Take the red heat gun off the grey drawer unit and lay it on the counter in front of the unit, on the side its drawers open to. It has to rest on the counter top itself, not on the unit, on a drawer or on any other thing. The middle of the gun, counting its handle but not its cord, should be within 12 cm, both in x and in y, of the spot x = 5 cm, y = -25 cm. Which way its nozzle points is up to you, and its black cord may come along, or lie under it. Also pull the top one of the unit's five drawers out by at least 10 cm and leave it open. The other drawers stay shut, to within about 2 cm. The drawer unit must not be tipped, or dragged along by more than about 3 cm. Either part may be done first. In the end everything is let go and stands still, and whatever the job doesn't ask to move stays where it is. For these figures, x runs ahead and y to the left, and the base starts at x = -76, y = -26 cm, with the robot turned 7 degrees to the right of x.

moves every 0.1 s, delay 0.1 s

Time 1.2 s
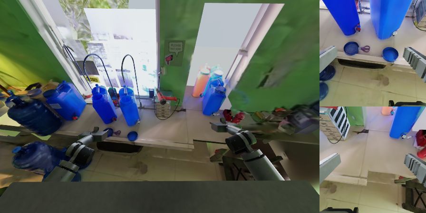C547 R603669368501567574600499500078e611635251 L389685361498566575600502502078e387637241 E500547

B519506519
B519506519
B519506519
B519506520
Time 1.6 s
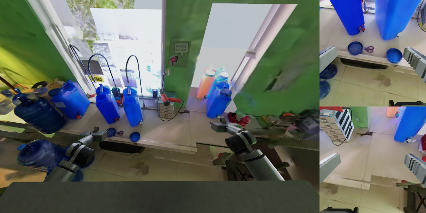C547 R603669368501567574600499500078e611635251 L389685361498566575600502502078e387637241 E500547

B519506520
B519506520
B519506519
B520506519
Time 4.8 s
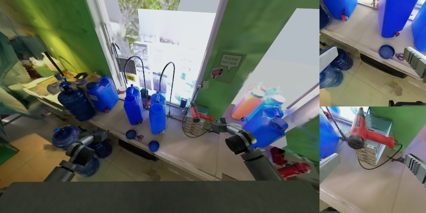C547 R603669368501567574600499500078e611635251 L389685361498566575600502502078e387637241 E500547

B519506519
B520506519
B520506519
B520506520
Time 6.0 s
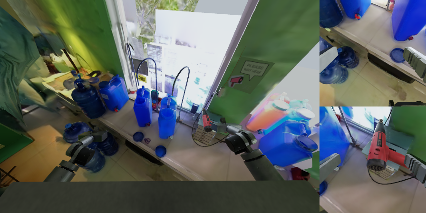C547 R603669368501567574600499500078e611635251 L389685361498566575600502502078e387637241 E500547

B520505520
B520505519
B519505519
B519506519
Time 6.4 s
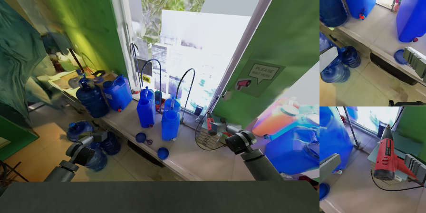C547 R603669368501567574600499500078e611635251 L389685361498566575600502502078e387637241 E500547

B519506519
B520506520
B520505520
B520505520
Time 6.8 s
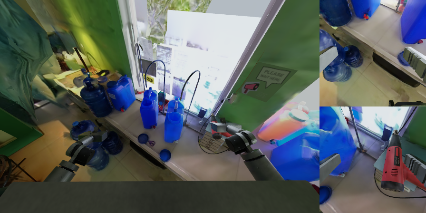C547 R603669368501567574600499500078e611635251 L389685361498566575600502502078e387637241 E500547

B520505519
B515504514
B510503509
B506502505
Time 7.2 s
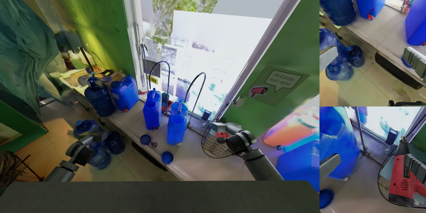C547 R603669368501567574600499500078e611635250 L389685361498566575600502502078e387637241 E500547

hold
hold
hold
hold
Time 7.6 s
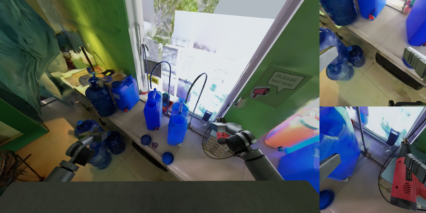C547 R603669368501567574600499500078e612635252 L389685361498566575600502502078e387637241 E500547

R512494500497502502500
R523488501494504504500
R533482503491507506500e534486527
R540479503489508508500e542480532
R546476503489508508500
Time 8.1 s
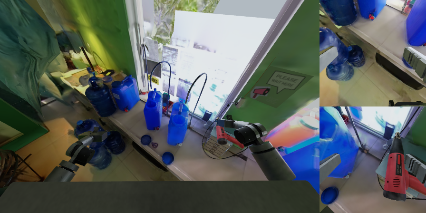C547 R614664368501575566599507491078e621631259 L389685361498566575600502502078e387637241 E500547

R544476503489508509500
R536479503491507507500e531473527
R528483503492506505500e529474520
R516491501496502502500
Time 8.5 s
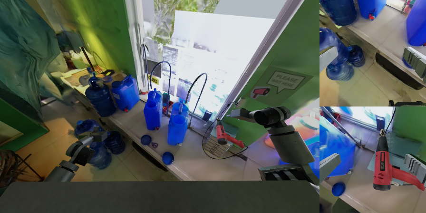C547 R632654369498585552596516477078e633621272 L389685361498566575600502502078e387637241 E500547

R504497501
hold
hold
R500506500e500506501 L500507500e500507500
R500513500e500513501 L500514500e500514500
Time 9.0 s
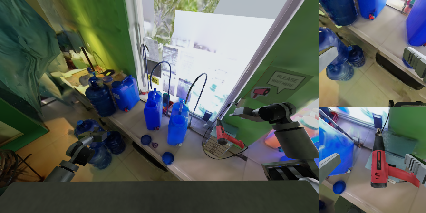C547 R633653370498585552596517477078e636619274 L389685361498566575600502502078e387638241 E500547

R500518500e500517501 L500517500e500518500
R500518500e500518501 L500517500e500518500
R500518500e500517501 L500518500e500518500
R500518500e500517501 L500518500e500517500
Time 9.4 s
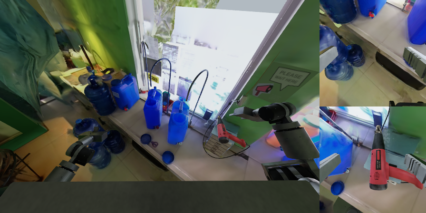C547 R633653370498585552596517477078e636619274 L389685361498566575600502502078e387637241 E500547

R500517500e500517501 L500517500e500517500
R500517500e500517501 L500517500e500518500
R500518500e500517501 L501518501e500518500
R500518500e500517501 L501518500e500518500
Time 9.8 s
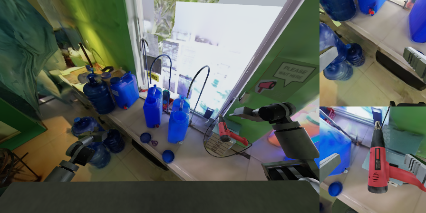C547 R633653370498585552596517477078e636619274 L389685361498566575600502501078e387637241 E500547

R500517500e500517501 L500517500e500518500
R500518500e500517501 L500518500e500518500
R500518500e500517501 L500518500e500517500
R500518500e500517501 L500517500e500517500
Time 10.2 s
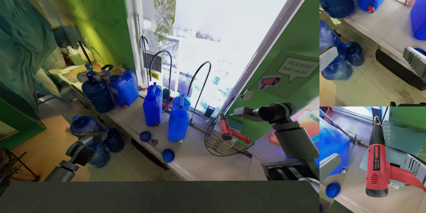C547 R633653370498585552596517477078e636619274 L389685361498566575600502501078e387637241 E500547

R500517500e500517501 L500517500e500518500
R500517500e500517501 L500518500e500518500
R500518500e499517501 L500518500e500518500
R500518500e500517501 L500518500e500518500
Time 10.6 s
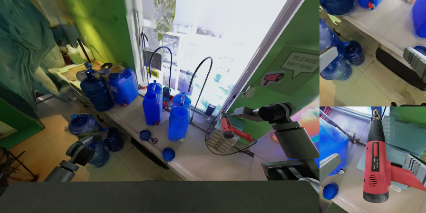C547 R633653370498585552596517477078e636619274 L389685361498566575600502501078e387637241 E500547

R500517500e500517501 L500518500e500518500
R500517500e500517501 L500517500e500518500
R500518500e500517501 L500517500e500517500
R500518500e500517501 L500518500e500517500
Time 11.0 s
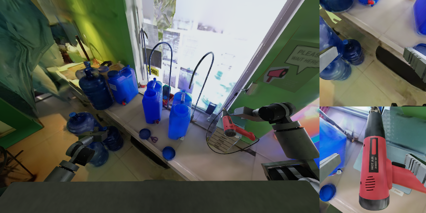C547 R633653370498585552596517477078e636618274 L389685361498566575600502501078e387637241 E500547

R500512500e500511501 L500512500e500512500
R500506500e500505501 L500505501e500506501
R500502500e500503501 L500502501e500504501
R500502500e500504501 L500503500e500505500
